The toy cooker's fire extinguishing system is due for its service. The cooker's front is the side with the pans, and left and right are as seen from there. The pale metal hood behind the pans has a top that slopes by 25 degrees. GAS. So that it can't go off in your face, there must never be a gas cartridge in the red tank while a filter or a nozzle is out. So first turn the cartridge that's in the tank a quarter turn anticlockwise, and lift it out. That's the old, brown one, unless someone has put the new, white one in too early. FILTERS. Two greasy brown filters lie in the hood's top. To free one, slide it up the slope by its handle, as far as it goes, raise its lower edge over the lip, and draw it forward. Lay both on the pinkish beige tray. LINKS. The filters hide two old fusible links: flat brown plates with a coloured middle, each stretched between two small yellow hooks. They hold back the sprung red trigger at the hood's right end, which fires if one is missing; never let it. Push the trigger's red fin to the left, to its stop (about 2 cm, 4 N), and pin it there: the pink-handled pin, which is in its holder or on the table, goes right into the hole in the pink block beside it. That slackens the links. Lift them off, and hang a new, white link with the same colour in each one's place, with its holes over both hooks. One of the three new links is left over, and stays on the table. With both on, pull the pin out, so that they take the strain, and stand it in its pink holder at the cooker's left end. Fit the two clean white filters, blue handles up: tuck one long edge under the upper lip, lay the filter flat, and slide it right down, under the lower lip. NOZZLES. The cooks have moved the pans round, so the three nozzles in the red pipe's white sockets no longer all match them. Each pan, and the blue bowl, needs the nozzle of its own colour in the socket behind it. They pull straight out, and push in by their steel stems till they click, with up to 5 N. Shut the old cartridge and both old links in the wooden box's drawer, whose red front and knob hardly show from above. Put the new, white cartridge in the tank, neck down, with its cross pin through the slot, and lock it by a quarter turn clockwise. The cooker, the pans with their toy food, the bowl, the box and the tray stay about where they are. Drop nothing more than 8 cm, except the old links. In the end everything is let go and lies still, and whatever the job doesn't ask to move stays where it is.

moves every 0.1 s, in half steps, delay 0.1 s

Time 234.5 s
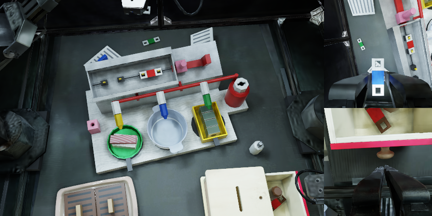C565 R593689272472596496497503600000 L482623374504599516506484598019

R513510510506494499500 L481454475507494498490
R512510511506494499500 L482456474507494498490
R513512510506494499500 L485462476505496496490
R513512510506494499500 L486466482505496496490
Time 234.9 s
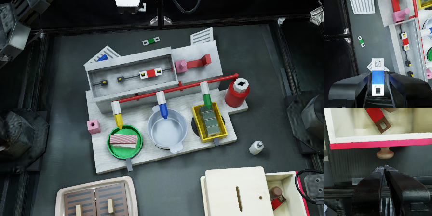C565 R593689272472596496497503600000 L480618370504598518504482598019

R513510510506494499500 L489472484505496496490
R513510510507494500500 L490476487505496496490
R513510510507494500500 L491476486504498498490
R511510508506494499500 L488478489504496498490
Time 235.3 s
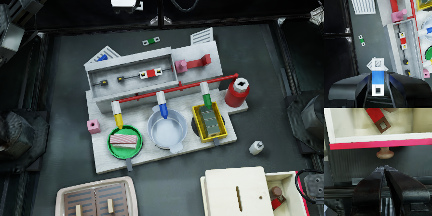C565 R593689273472596496497503600000 L479615368505598520502480598019

R511510508506494499500 L491480488
R512510507506494499500 L492482491
R514510508506494499500 L494486495
R511510508506494499500 L494488498
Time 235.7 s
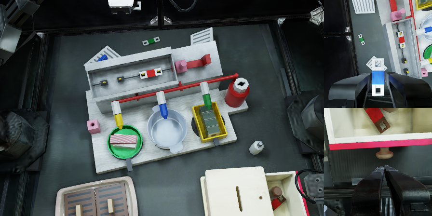C565 R593689273472596496497503600000 L478613367505598521502479598019

R511510508506494499500 L497490498
R511510508506494499500 L498490499
R511510508506494499500 L496490499
R513512510506494499500 L496492499
R511510508506494499500 L498492499
R513510510507494500500 L498492499
R513510510507494500500 L497492500
R513512510506494499500 L496492499
R512510507506494499500 L496492499
R512510507506494499500 L497494500
R514510508506494499500 L498494499
R511510508506494499500 L497494500
R511510508506494499500 L497494500
R512510507506494499500 L497492498
R514510508506494499500 L497492500
R512510507506494499500 L497494500
R511510508506494499500 L498494499
R511510508506494499500 L481498475507496498490
R514510508506494499500 L463502452510492497490
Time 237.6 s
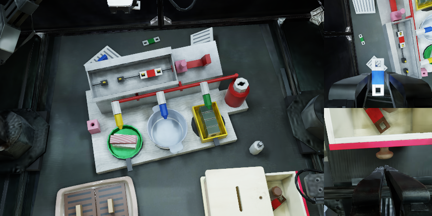C565 R593689273472596496497503600000 L476613365505597522499478597019

R514510508506494499500 L453504437511492496490
R514510508506494499500 L457530445511492496490
R512510507506494499500 L461554463511492496490
R511510508506494499500 L466570469510492497490
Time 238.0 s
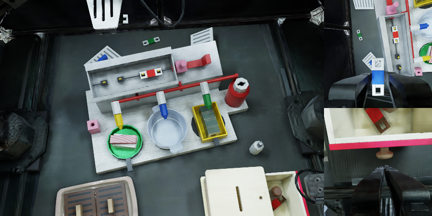C565 R593689273472596496497503600000 L470617356507596527494473596019

R511510508506494499500 L476552482507494500490
R514510508506494499500 L482556487508494499490
R514510508506494499500 L481570488510494497490
R511510508506494499500 L480580487511494496490
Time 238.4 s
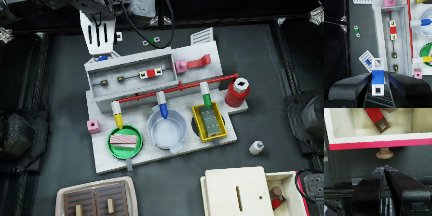C565 R593689273472596496497503600000 L466629352509594532488469594019

R511510508506494499500 L487558490508496499490
R514510508506494499500 L489562492507496498490
R514510508506494499500 L486572495508494496490
R514510508506494499500 L486584492511494496490
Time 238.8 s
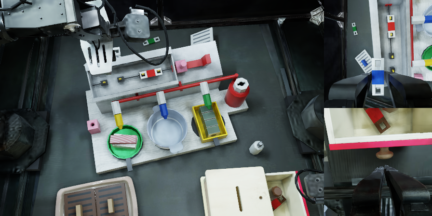C565 R593689273472596496497503600000 L463640350511593536483466593019

R512512507506494499500 L489562494508496499490
R511510508506494499500 L492556497508498499490
R513510510506494499500 L493556500507496498490
R513510510506494499500 L494554498507496498490
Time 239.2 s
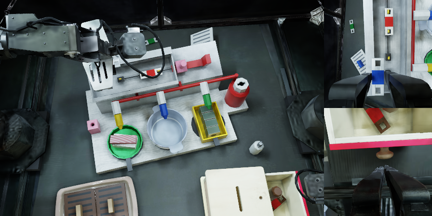C565 R593689272472596496497503600000 L462648349512591539480464591019

R513510510507494500500 L494546501506498499490
R514510508506494499500 L494540501506498499490
R512510507506494499500 L496530502
R511510508506494499500 L497526500
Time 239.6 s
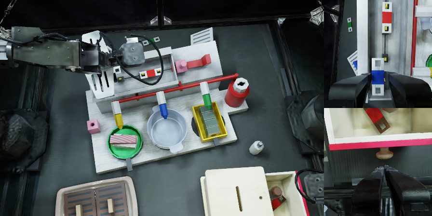C565 R593689273472596496497503600000 L462655348513590541477463590019

R512510507506494499500 L496524502504500501490
R512510507506492499500 L497526500
R514510508506492499500 L496526502504498501490
R514510508506494499500 L498524503
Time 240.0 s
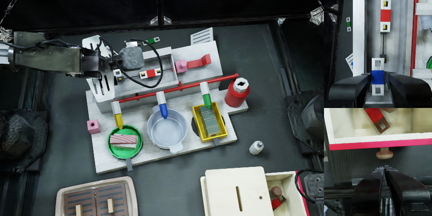C565 R593689273472596496497503600000 L461657348514590542476462589019

R514510508506494499500 L498522503
R511510508506494499500 L499516502
R511510508506494499500 L496514502
R511510508506494499500 L496512502504500505490
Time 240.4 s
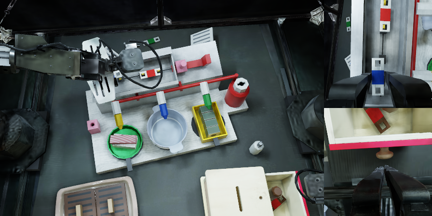C565 R593689273472596496497503600000 L461658348515589542475462589019

R514510508506494499500 L496512502
R514510508506494499500 L496512502
R514510508506492499500 L498512503
R511510508506494499500 L496512502
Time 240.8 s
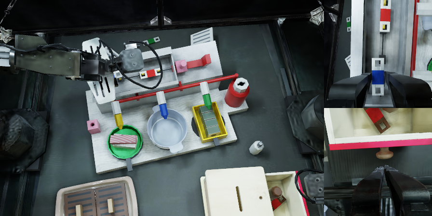C565 R593689273472596496498503600000 L462658348515589543475462589019

R511510508506494499500 L496514502
R511510508506494499500 L496512502
R513512510506494499500 L498512503
R514510508506494499500 L496512502
R514510508506494499500 L498512503
R513510510507494500500 L496512502
R511510508506494499500 L496512505
R511510508506494499500 L496512502
R491512506506492499500 L496522505503500510490
R468514506508492499500 L497532508502500514490
R451514505508492499500 L498530506502500514490
R448510499506494499500 L498520506503500510490
R448508496506494499500 L501512506
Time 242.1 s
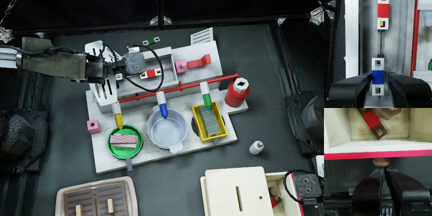C565 R585690274472596498495501600000 L461661348511590543477461589019

R448508496506492499500 L501508506
R446510495504492498500 L501510506
R448510493504494498500 L501508506
R465508493 L501508506
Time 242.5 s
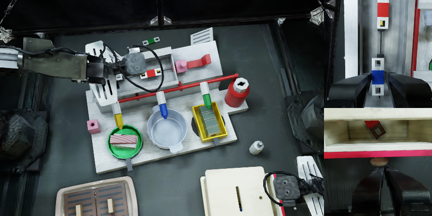C565 R573690274473596499494499600000 L461661348511590543477461589019

R482506494 L501508506
R493504492503496500500 L501508506
R497504490 L501508506
R499504492 L502508504
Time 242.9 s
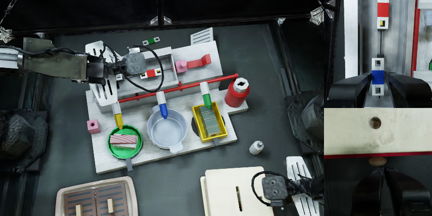C565 R570690273473596500495499600000 L461662349510590543477460589019

R499504492500494500500 L500506503
R497502490 L500506503
R497502490 L500506503
R497502490 L499504504
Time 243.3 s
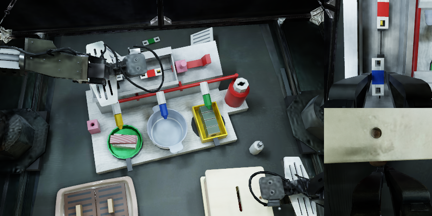C565 R568690273472596499495500600000 L461662349510590543477460589019

R499504492 L499504504
R499504492 L499504504
R497504490501496498500 L500504503
R497504490 L500504503
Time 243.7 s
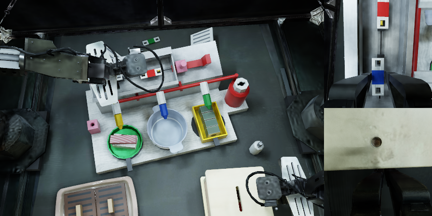C565 R567690273472596499495500600000 L461662349510590543477460589019

R496502489 L500504503
R497502490
R498504493 L500504503
R512496494
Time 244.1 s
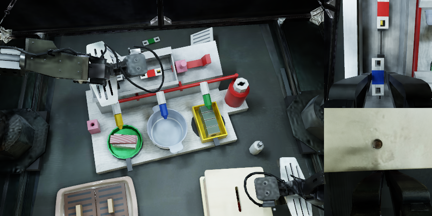C565 R566690273473596499496500600000 L461662349510590543477460589019

R522490494
R526486495
R526490492500494500500
R528494493500492500500
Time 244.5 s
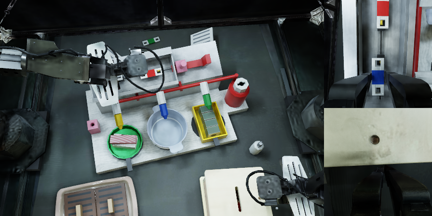C565 R567688273472596499496500600000 L461663349509590544478459589019

R529496495501494498500
R532498497504494498500
R533498500504494498500
R534498498504492498500
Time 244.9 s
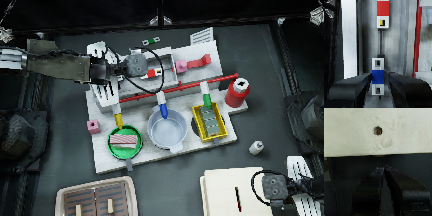C565 R569685272472596498496500600000 L461663349509590544478459589019

R533500500504492498500
R527504501502494497500
R523506500502494497500
R519508502504494498500
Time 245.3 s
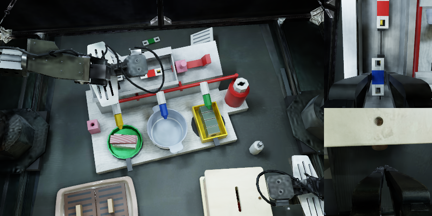C565 R571684272472596498496501600000 L461663349509590544478459589019

R519508502504494498500
R517508500504494498500
R517508500504494498500
R518508499504494498500
R517508498504494498500
R518510499504494498500
R518510499504494498500
R517508498504494498500
R518510499504492498500
R518510499504492498500
R517510498504492498500
R518510499504494498500
R518510499504494498500 L502500497498500503490
R518510499504492498500 L502500497496498505490
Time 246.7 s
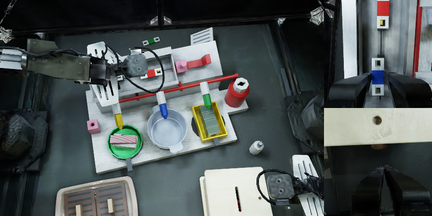C565 R571684272472596498497501600000 L462662349508590543477459589019

R517510500504492498500
R517510500504494498500
R518510499504492498500
R517508498504492498500
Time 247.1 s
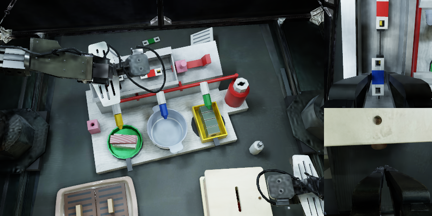C565 R571684272472596498496501600000 L462662349507590542477460589019

R517510500504492498500
R517510500504494498500
R517510500504494498500
R517510500504494498500
